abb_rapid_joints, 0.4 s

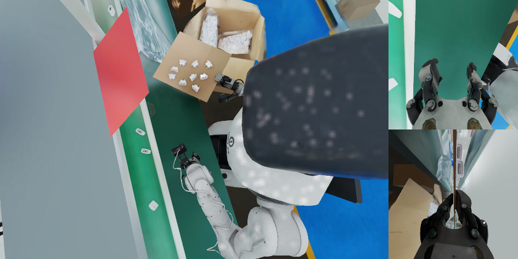R joints -134 -108 127 -102 -156 38 -29, 155 -433 124, 93 -37 -1, 0 -1 100, 3. L joints 73 -55 -45 -129 59 3 -80, 281 69 140, 26 -34 -91, -80 -60 0, 63. Camera 246 52 1007, 2 -16 -99, -100 -9 0
T_ROB_R: MoveAbsJ [-133.8,-108.4,126.9,-102.3,-156.1,38.5,-29.3], vmax, fine, tool0;
T_ROB_R: g_MoveTo 3.2;
T_ROB_L: MoveAbsJ [72.6,-55.2,-44.9,-128.8,58.6,3.5,-79.9], vmax, fine, tool0;
T_ROB_L: g_MoveTo 62.7;

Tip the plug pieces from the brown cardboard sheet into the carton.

T_ROB_R: MoveAbsJ [-133.5,-111.3,126.0,-106.9,-159.7,36.3,-10.5], vmax, fine, tool0;
T_ROB_R: g_MoveTo 0.2;
T_ROB_L: g_MoveTo 63.9;
